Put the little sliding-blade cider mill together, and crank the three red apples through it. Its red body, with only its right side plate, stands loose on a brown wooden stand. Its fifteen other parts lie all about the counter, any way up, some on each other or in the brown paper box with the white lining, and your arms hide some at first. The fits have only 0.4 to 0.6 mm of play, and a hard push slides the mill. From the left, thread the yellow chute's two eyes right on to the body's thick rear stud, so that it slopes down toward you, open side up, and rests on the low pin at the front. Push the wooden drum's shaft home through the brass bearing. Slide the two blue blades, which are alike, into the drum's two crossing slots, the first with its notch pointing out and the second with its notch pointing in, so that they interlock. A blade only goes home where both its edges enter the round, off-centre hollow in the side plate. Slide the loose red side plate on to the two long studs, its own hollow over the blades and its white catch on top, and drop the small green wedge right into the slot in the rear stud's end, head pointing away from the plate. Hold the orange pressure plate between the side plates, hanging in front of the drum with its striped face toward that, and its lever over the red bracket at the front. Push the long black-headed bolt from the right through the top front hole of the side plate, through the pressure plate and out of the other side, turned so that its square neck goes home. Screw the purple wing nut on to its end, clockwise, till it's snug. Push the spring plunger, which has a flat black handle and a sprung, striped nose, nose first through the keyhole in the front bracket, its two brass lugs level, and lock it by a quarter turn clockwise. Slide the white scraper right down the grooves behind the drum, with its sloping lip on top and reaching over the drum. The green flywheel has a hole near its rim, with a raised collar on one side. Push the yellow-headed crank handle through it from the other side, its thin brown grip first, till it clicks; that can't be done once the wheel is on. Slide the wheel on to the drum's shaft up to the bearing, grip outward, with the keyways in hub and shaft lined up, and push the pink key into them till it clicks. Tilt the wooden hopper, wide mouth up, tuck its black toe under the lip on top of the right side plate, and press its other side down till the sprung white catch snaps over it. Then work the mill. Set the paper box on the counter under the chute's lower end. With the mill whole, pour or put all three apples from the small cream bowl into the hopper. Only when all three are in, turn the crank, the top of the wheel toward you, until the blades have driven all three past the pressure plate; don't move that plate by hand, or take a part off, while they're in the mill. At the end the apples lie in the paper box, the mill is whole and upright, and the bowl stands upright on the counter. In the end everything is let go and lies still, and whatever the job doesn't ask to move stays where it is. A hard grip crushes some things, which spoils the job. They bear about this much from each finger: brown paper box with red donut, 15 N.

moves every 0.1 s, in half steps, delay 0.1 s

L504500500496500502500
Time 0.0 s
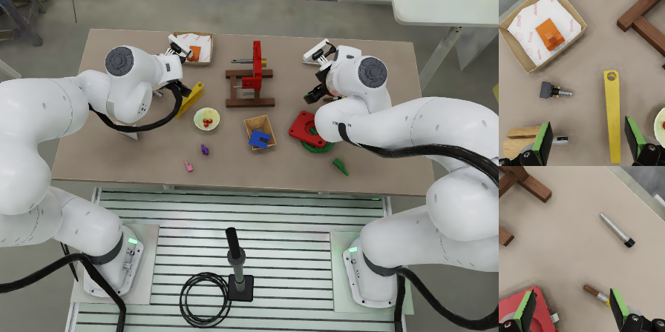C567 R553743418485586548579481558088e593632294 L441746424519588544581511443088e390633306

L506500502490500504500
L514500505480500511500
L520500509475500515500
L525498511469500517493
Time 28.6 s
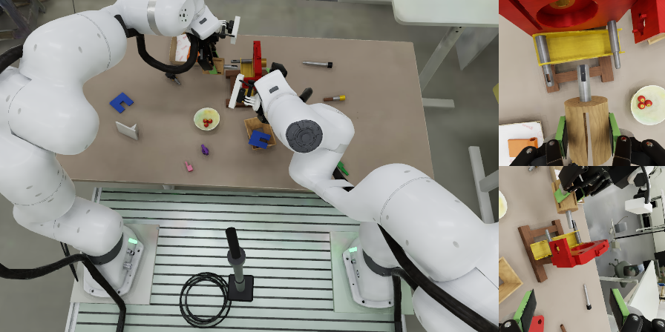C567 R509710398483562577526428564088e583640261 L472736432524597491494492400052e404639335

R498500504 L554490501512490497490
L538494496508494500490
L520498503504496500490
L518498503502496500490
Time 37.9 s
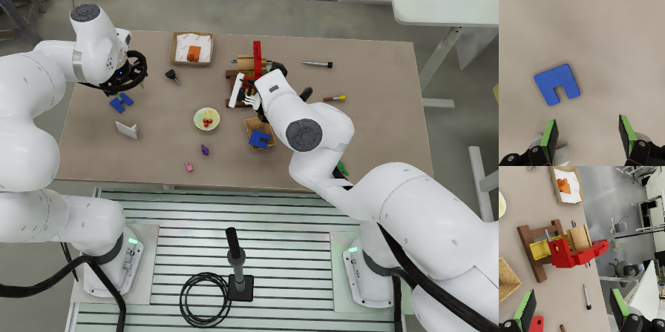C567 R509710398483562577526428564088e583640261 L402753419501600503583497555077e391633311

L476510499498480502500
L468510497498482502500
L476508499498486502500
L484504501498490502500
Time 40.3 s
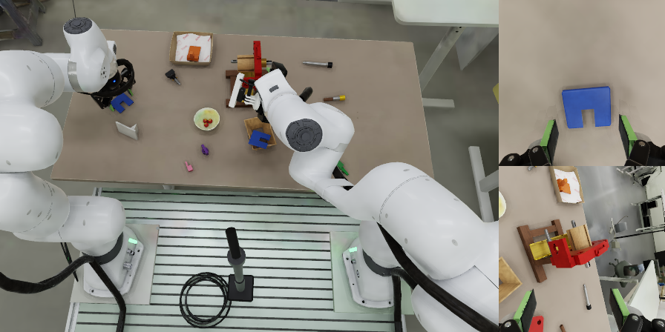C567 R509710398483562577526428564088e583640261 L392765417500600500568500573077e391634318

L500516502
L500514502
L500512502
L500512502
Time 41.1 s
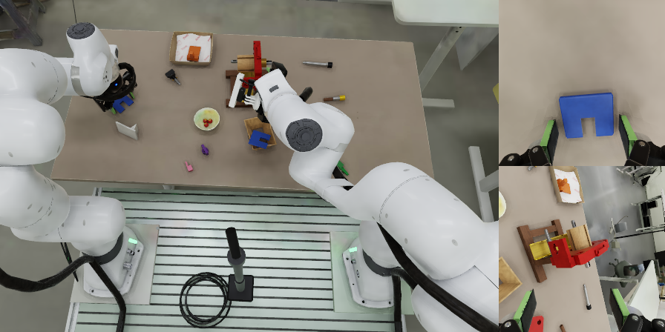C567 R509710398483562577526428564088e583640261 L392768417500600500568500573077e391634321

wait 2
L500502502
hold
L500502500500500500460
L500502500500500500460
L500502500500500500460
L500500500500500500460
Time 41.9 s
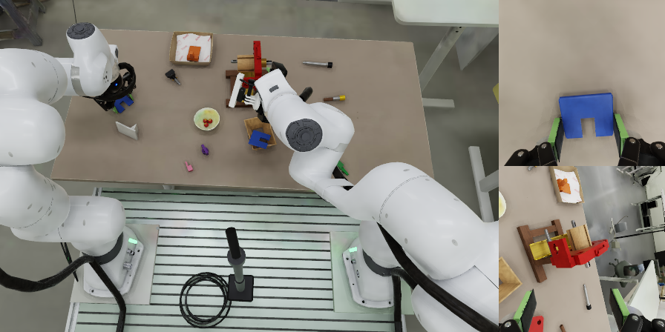C567 R509710398483562577526428564088e583640261 L392768417500600500568500573062e391634321

L500502500500500500460
L500502500500500500460
L500502500500500500460
hold
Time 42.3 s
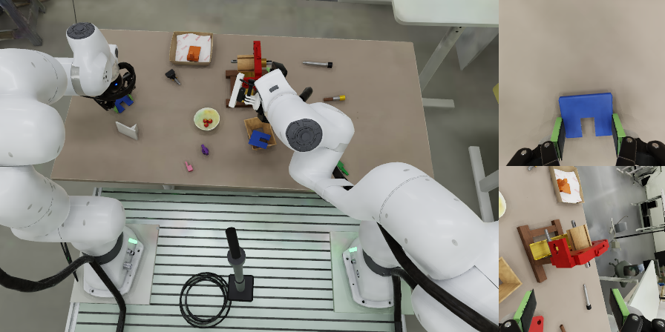C567 R509710398483562577526428564088e583640261 L392768418500600500568500573060e391634320

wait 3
L500498500
L500492500
L500470500
L500448500
L500440498
L500450496
L500478498
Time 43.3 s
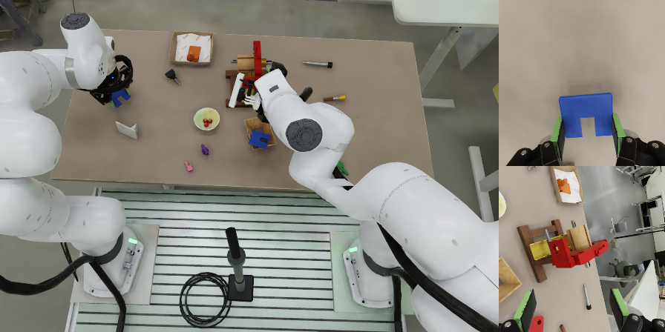C567 R509710398483562577526428564088e583640261 L392758418500600501568500573060e391633315

L500492500
hold
hold
hold
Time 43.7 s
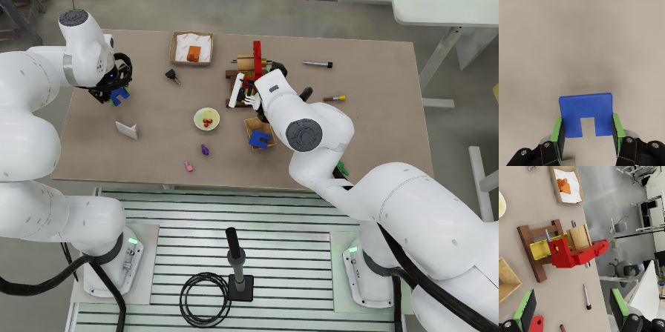C567 R509710398483562577526428564088e583640261 L392758418500600500568500573060e391633314

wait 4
L506498500500506500490
L512496501500510500490
L528492505500522500490
L538488506500532500490
L546486508500536500490
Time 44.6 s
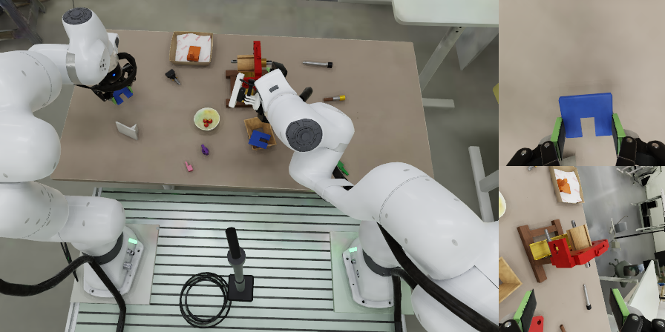C567 R509710398483562577526428564088e583640261 L398756419500600501579500561060e391633314

L544488508498538500490
L544488508498538500490
L547488510500536500490
L547488510500536500490
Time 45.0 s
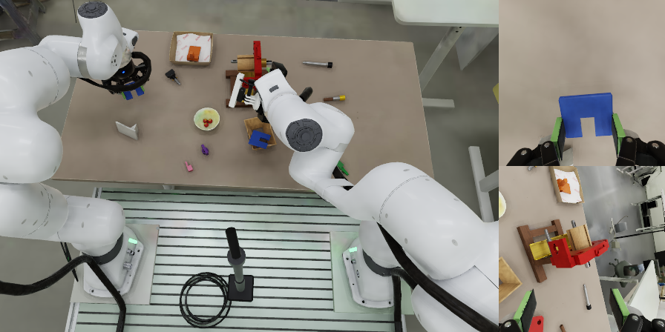C567 R509710398483562577526428564088e583640261 L406753420499600500592500540060e392633314

L544488508500538500490
L545488510500538500490
L547490510500536500490
L544490508498536500490
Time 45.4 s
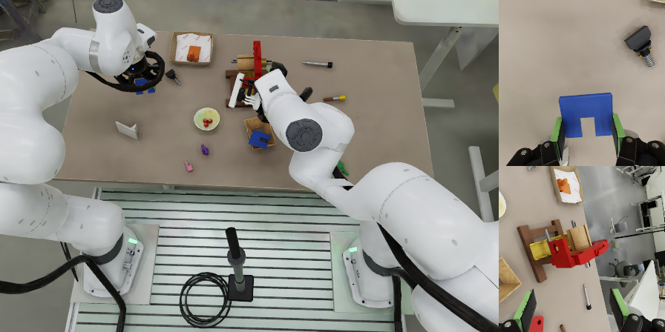C567 R509710398483562577526428564088e583640261 L417750422499600501600500510060e393633316

L545488510498538500490
L545488510500538500490
L547488510500538500490
L546490508498538500490
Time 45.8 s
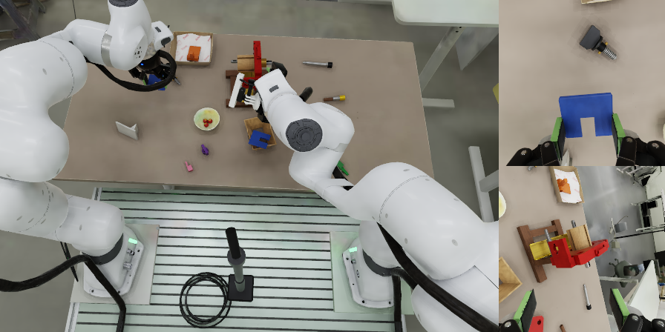C567 R509710398483562577526428564088e583640261 L426748423500600501599501485060e394634318

L547488510498536500490
L547488512500536500490
L545488510500538500490
L544488508500538500490
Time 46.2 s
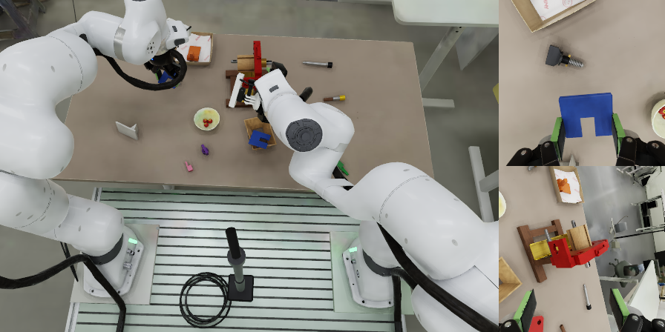C567 R509710398483562577526428564088e583640261 L436745425500600501591501458060e396634321

L545488510498538500490
L547488510498538500490
L547490512498536500490
L545488512500536500490
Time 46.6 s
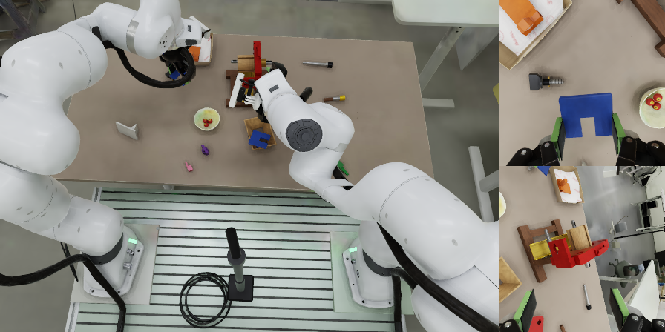C567 R509710398483562577526428564088e583640261 L446742427500600500573500432060e399635324

L545488510500538500490
L545488510500538500490
L547490510500538500490
L547490510500538500490
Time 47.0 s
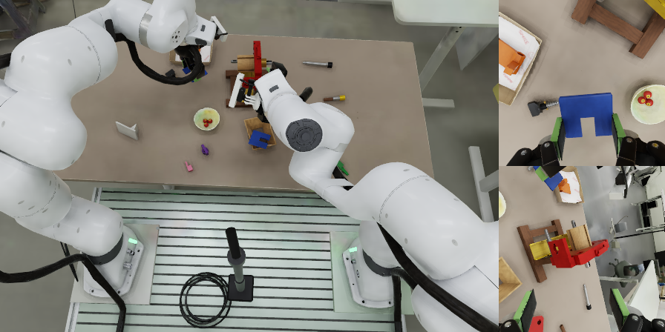C567 R509710398483562577526428564088e583640261 L455740428500600501554500416060e401636327

L547488510500538500490
L545486510498538500490
L545488510498536502490
L545488512500536502490
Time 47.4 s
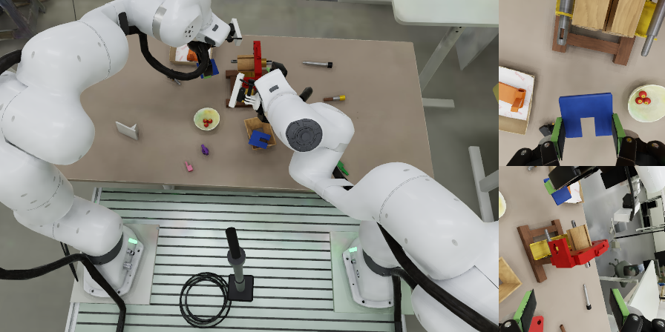C567 R509710398483562577526428564088e583640261 L465737430500600500528500404060e404638331

L541490510500534500490
L526494507500522500490
L520496505500512500490
L522498503500510500490
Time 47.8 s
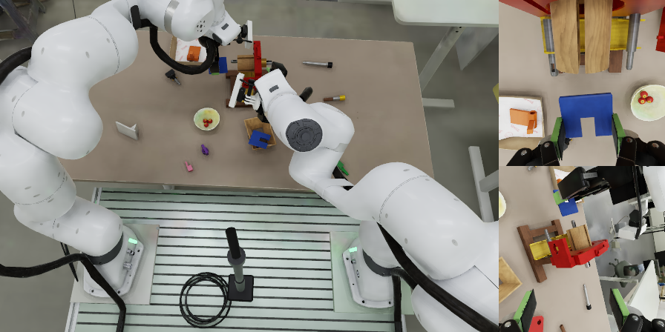C567 R509710398483562577526428564088e583640261 L472735431500600500509500400060e406640335

L522498503498510500490
L516500505498508500490
L510500506500506500490
L512500501
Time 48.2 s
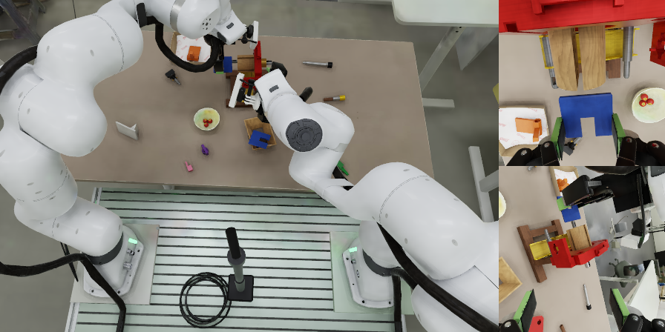C567 R509710398483562577526428564088e583640261 L476734432500600500502500400060e408641337

L514500501
L516500503
L510502502
L504502502
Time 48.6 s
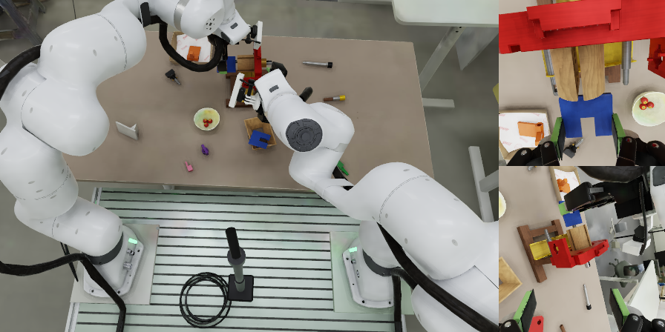C567 R509710398483562577526428564088e583640261 L478734432500600500502500400060e408641337

hold
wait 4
L502502500502502498490
L502504500502502496490
L504504500
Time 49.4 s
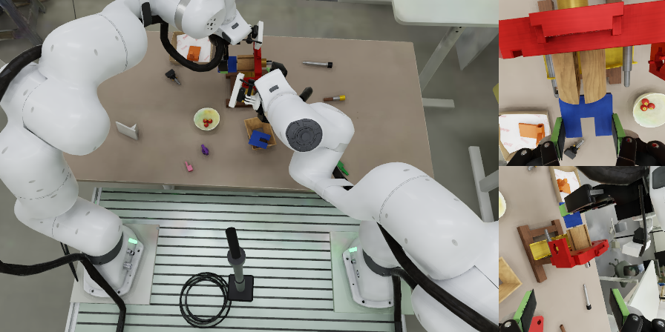C567 R509710398483562577526428564088e583640261 L479735432501600501501501400060e409641338

L508502498
L514498499
L516500499
L512500501
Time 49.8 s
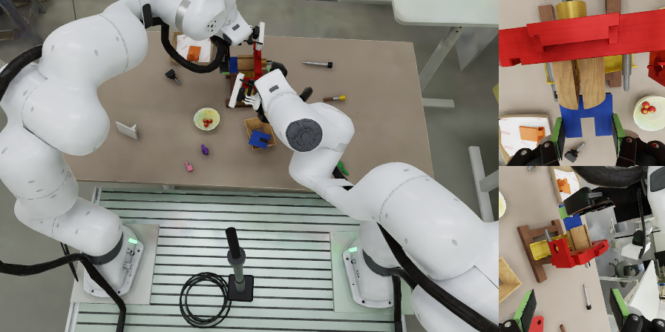C567 R509710398483562577526428564088e583640261 L480735432502600501501501400060e409641338

L510500500
L506500500
hold
hold
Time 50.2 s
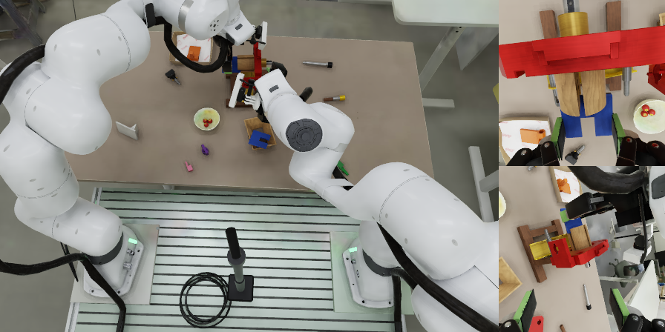C567 R509710398483562577526428564088e583640261 L482735432502600501501501400060e409642339

hold
L504500500
L510500500
L524498499
L534498500
L536498500500498502490
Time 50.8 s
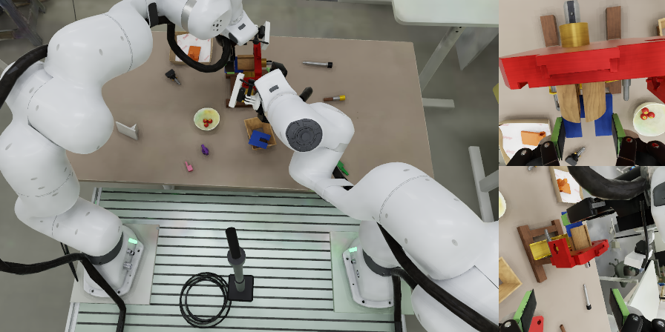C567 R509710398483562577526428564088e583640261 L485735432502600501501501400060e410643339

L528498501
L522498501
L512500499
L510500502
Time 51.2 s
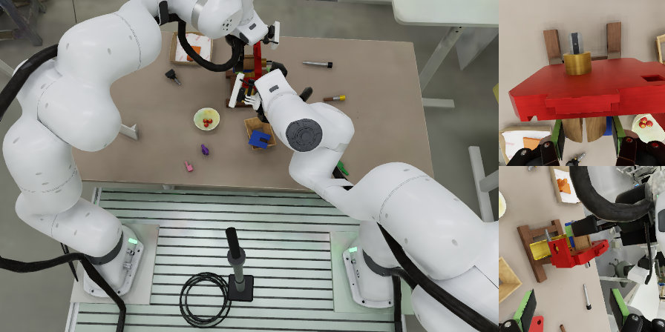C567 R509710398483562577526428564088e583640261 L491735432501600501502501400060e413645342

L512498499
L518498499
L516500499
L512500501
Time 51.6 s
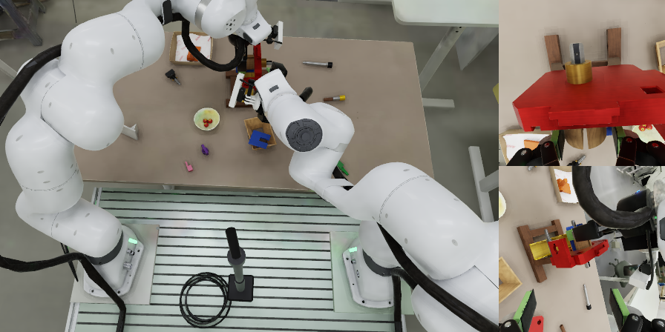C567 R509710398483562577526428564088e583640261 L493735432501600501502501400060e414646343

L510500502
L506500500
hold
hold
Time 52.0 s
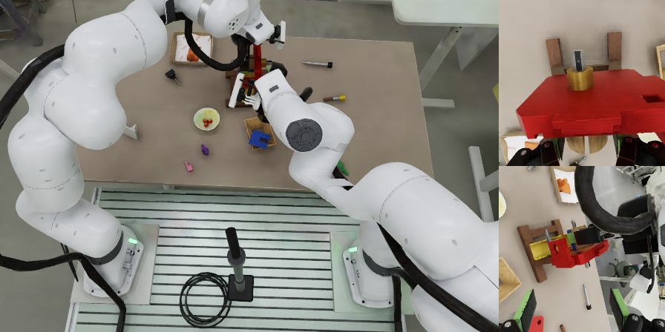C567 R509710398483562577526428564088e583640262 L494735432501600501502501400060e415646343

hold
R500508498494500500500 L502500498500500500516
R502514494490500502500 L502500498500500500516
R501526488478498505500 L502500498500500500516
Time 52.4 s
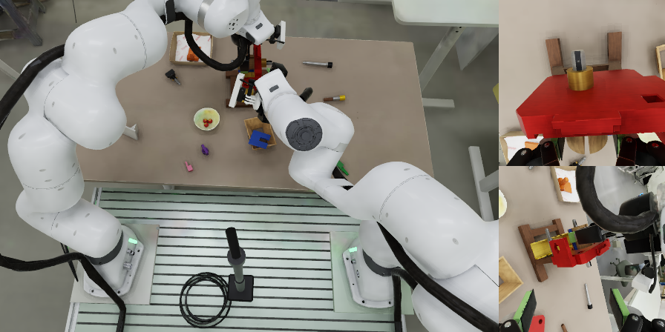C567 R509712398483564575527430566088e585639264 L495735432501600501502501400066e415646343

R501534482468498507500 L500500500500500500510
R501544478462498508500
R501542480462498508500
R503542480462498508490 L500496500
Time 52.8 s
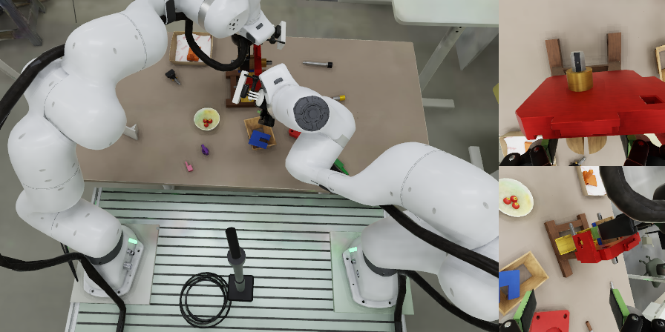C567 R509720395479577560529447579088e593635273 L495734432501600501502501400076e415646343

R501542478462498508490 L500492500
R499540480462498508492 L496476500
R499542480462498508500 L492464500
R501542480462498510500 L476450503500498500500
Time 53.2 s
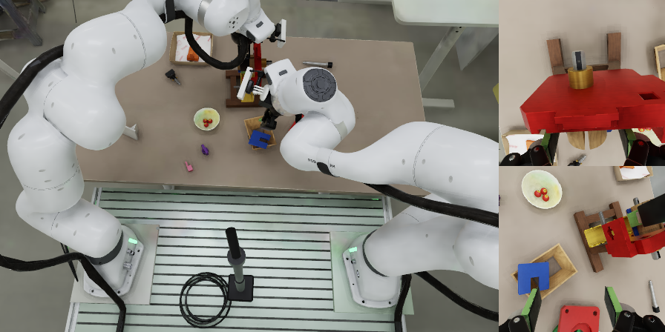C567 R510730389474591533531475592078e598633284 L494730433501600501502501400076e414646343

R501540482464498508500 L462450506
R499522488478498505500 L470470505
R498522490478500505500 L476480503500498498500
R499530484472500507500 L478486501500496498500
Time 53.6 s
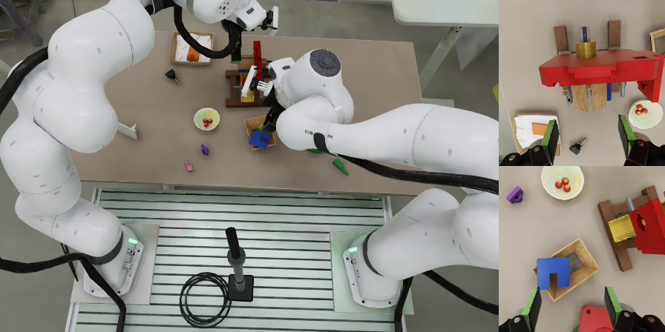C567 R511736387470594516532494595077e598632291 L488723434501600502503501400076e412644340

R502526490476498505500 L478484503
R498518498482500505500 L488490501
R497516486482500505500 L504502496
R500520490482498505500 L504502498
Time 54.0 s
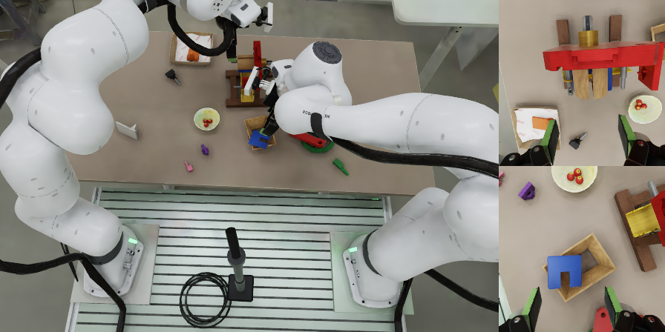C567 R511741384467594501532510594077e596632296 L485721434501600502505502400076e410642339

R502516498486500503500
R498510496492500502500
R500510496492500502500
R502510496490500502500
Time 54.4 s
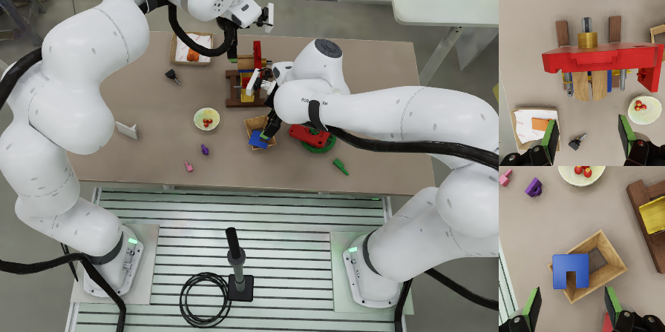C567 R511745382465593492531520593077e594632300 L486721434501600502505502400076e410643339

R500514496488500503500
R498510498490500502500
R500506498
hold
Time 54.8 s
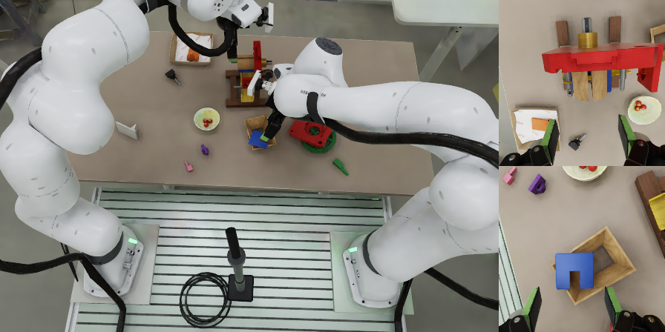C567 R511747381463592485531527591077e592632302 L486721434502600502505502400076e410643339

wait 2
R496508500
R492516498
R488532497502498498500
R486536499
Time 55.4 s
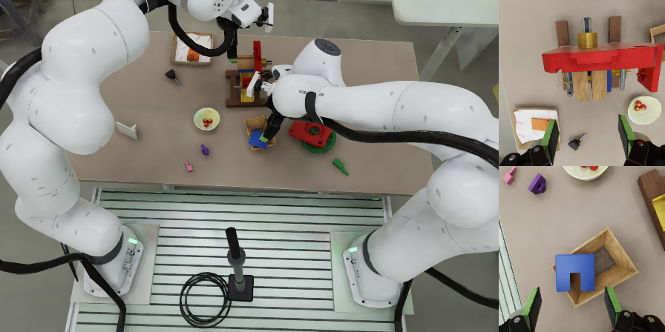C567 R510749381463592485530527591077e591632303 L486721434502600502505501400076e410643339

R486532499
R490520500
R494516500
R494514498
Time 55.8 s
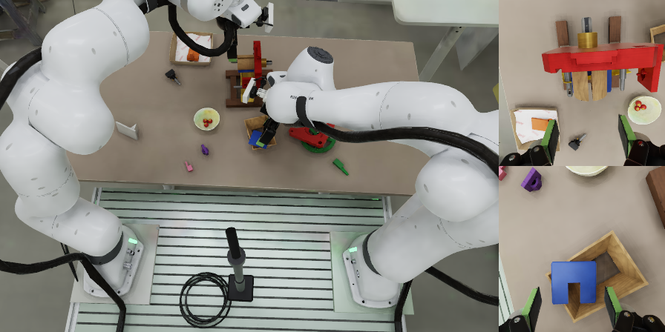C567 R508755380464592485530526592077e588633306 L486721434502600502505501400076e410643339

R494516498
R494516500
R494514500502500498500
R494512500
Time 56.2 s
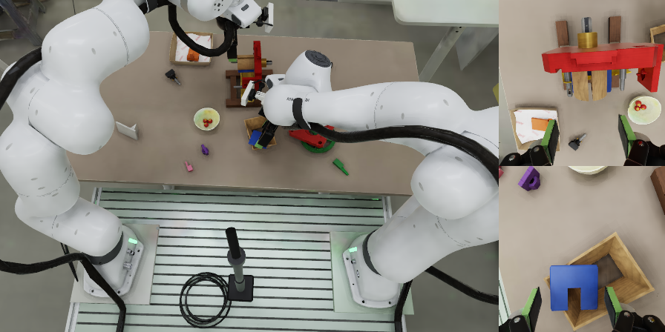C567 R507757380464592485530526592077e586633307 L486721434502600502505501400076e410643339

R494510500
R500508502
R500504502
hold
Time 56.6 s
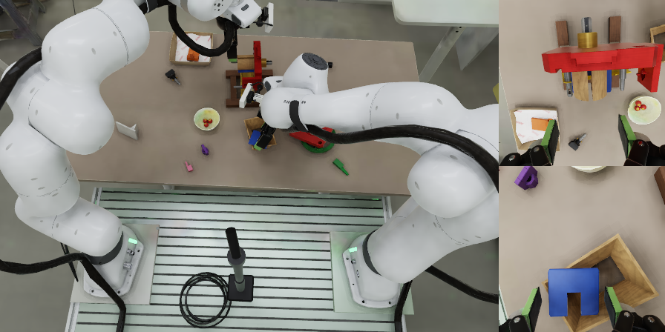C567 R506759379465593486530525592077e585633308 L486721434502600502505501400076e410643339

hold
R498502500
hold
R500502500500500500460
R500502500500500500460
R500502502500500500460
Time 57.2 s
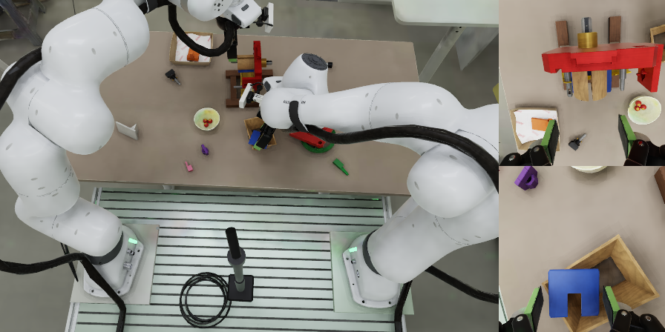C567 R506759379465593486530525592068e585633308 L486721434502600502505501400076e410643339

R500502502500500500460
R500502500500500500460
R500502500500500500460
R500502500500500500460
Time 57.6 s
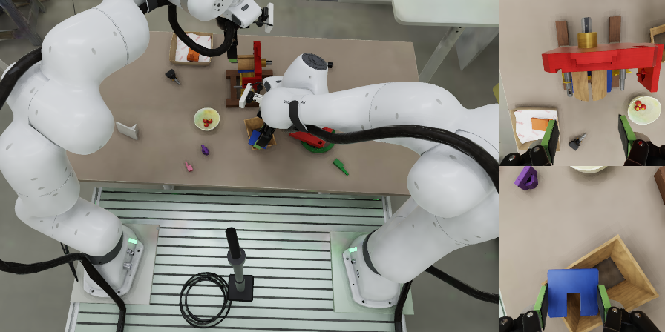C567 R506759380465593486530525592060e585633308 L486721434502600502505501400076e410643339

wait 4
R500496500
R500492500
R500470500
R500448500
R502438498
R506446498
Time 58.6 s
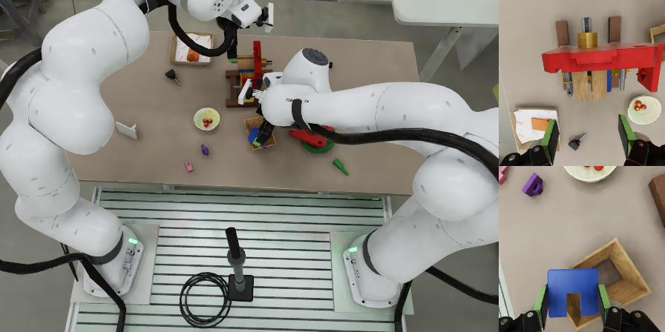C567 R505753380464592486530525592060e587633306 L486721434502600502505501400076e410643339

R504474498
R502488498
R502498498
R502496498
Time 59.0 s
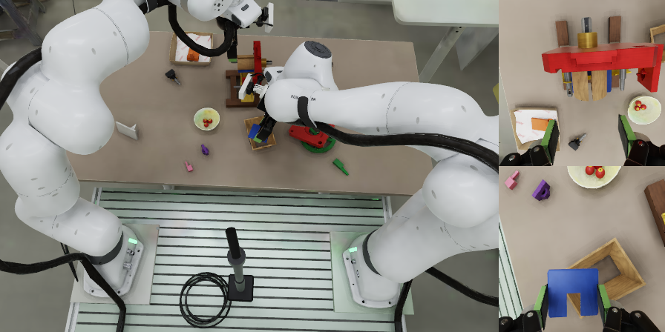C567 R506749380465592486530525592060e590632304 L486721434502600502505501400076e410643339

R502496498
R502496498
hold
hold
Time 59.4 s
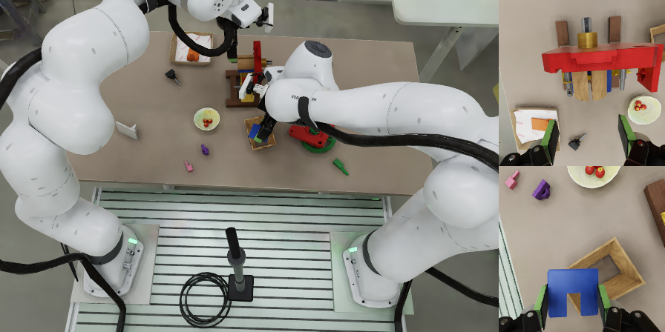C567 R506748380465593486530525592060e590632303 L486721434502600502505501400076e410643339

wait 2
L500496498496500496500
L500492498494498492500
L498482496487496483500
L500474490481496475500
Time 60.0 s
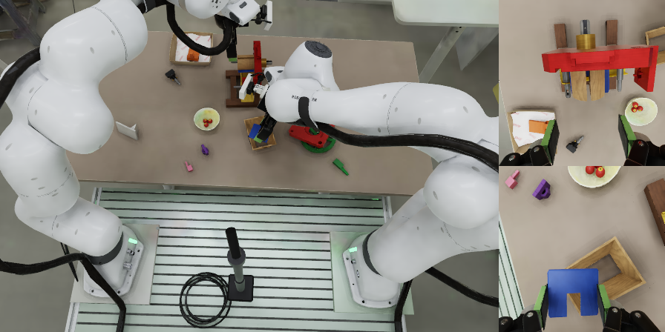C567 R506748380465593486530525592060e591632303 L486719433508600497506496400076e409642339

R498486502498502502490 L499468488479498469500
R498470506496502506490 L500468490479498471500
R499446516493502512490 L504474490481496475500
R501434522489502515490 L504476490483496477500
